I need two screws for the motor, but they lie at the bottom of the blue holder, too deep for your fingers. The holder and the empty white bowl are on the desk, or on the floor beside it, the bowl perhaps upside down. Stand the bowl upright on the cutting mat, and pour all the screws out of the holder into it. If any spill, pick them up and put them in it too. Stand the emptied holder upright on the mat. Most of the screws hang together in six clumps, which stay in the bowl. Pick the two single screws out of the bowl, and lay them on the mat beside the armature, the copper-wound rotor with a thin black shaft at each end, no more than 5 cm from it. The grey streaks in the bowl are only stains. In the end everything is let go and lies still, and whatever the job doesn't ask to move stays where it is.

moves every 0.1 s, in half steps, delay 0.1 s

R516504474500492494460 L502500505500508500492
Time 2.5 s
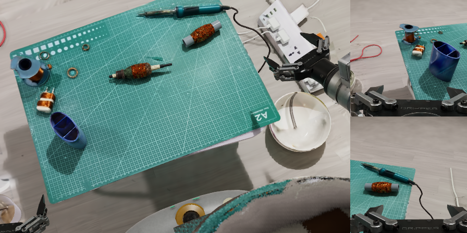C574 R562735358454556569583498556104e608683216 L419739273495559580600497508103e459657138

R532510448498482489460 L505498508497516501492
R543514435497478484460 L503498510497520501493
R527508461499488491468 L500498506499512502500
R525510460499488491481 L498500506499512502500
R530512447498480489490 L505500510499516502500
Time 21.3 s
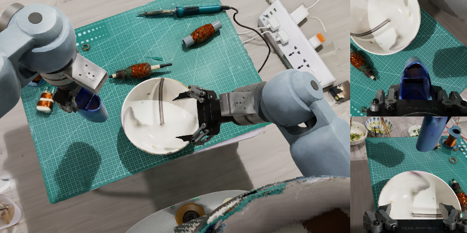C574 R501734312432573507492484598080e601691232 L455721320500600500451499413049e397626255

R509496533495510519500 L559494537500482500490e537484561
R505496532494510521500 L569498539500482500490e544480565
R503494533492510522500 L558502539501482503490
R505494534492510522500e500500504 L561508538502482501490
R504494536494510521500e506498507 L563510536500482500490
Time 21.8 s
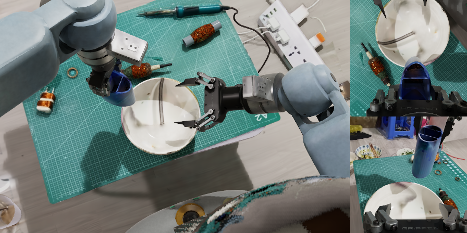C574 R501731320419558509503488599080e602690233 L470720328499600500466499406049e407625269

R507498533495510519500 L562514534500482500490e551496551
R504496529494508517500 L553516530500484500490e547490545
R504496525494508515500 L535514526501488503490
R501496520495506513500e509498510 L528512523500490500490
R501500513497504509500e515496510 L528512517500492500490
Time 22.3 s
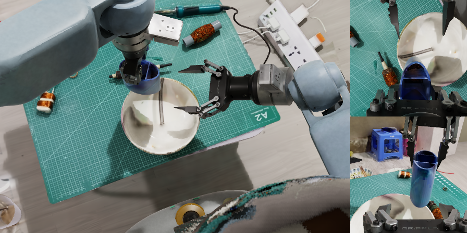C574 R502728328411545513511494599080e601691234 L483723335500600500479500402049e417625279

R502504507 L517508511e518490515
R498498510497504507500 L509502505e509482510
R499494515496504511500 L496500505
R501498515496506511500e505498508 L497500503
R501498515498504510500e511496511
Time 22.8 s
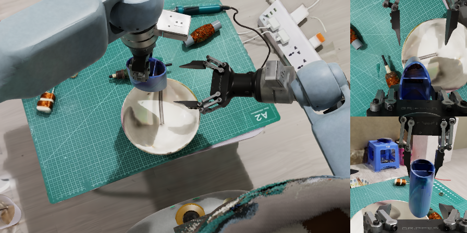C574 R502727331409538515515497599080e602691235 L486724337500600500482500402049e420624281

R502502511497504509500
R500500513497504509500 Le504480506
R500498513497504507500 Le504478508
R500500506 L497500503
Re509498505
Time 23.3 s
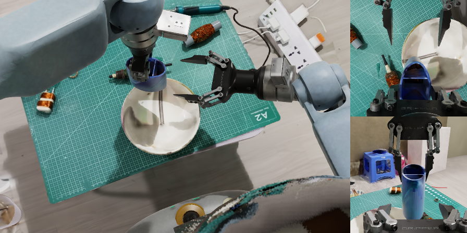C574 R502726334407531517518500598080e602691236 L486724337499600500482500402049e421622282

Re511496506 L503502497
hold
hold
hold
hold
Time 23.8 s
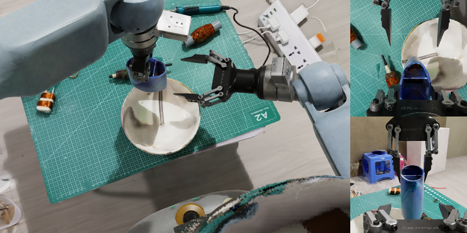C574 R502726334407531518519500598080e602691237 L486725337500600500482500402049e421622282

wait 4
R473510505
R444518507
R441516504
R443516509e484508530
R438522513e485508539
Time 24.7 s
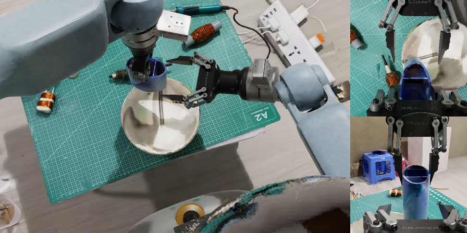C574 R493730335407531518519500598080e598693239 L486724337500600500482500402049e421621282

R449516506 Le503484503
R467510503 Le502482505
R479508505 L497498503
R485504505e504498517
R495502502e510498514
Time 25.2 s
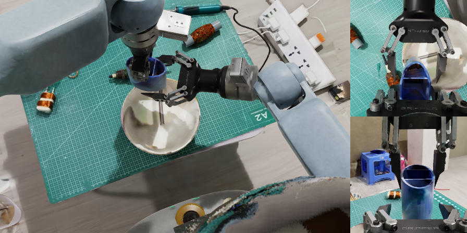C574 R483733336406531517518500598080e595694244 L486724337499600500482500402049e421620283

R502502501500498500460
R499500502500500500460
R499498502500500500460
R500498500500500500460
R498498499500500500460
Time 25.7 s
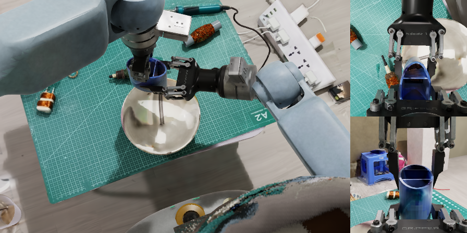C574 R483733337407531517518500598049e596693246 L486724336500600499482499402049e421619283

R498498499500500500460
R500500500500500500460
L500500500500500500527
L500500500500500500527
L500500500500500500524
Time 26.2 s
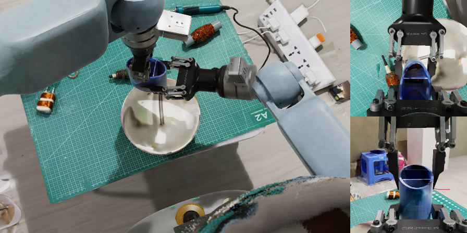C574 R483733337407531517518500598049e596693246 L486724337500600500482500402059e421619283

L501502498500500500508
hold
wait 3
L499470497
L499440497
L500422504
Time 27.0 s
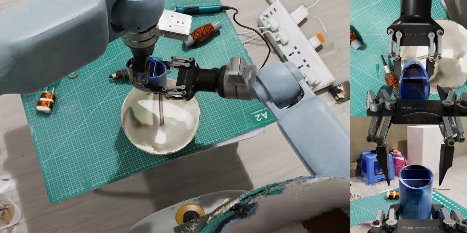C574 R483733337407531517518500598049e597693246 L486721336499600499481499402074e421616283

Re515494510 L496442494501486498500
Re519494513 L491462478500476500500
R515508506503498510490 L480484467501470503460e547314505
R527510514503500520490 L465490468504466508460e568318502
R525520514542492503490 L457498461501460509460e561358491
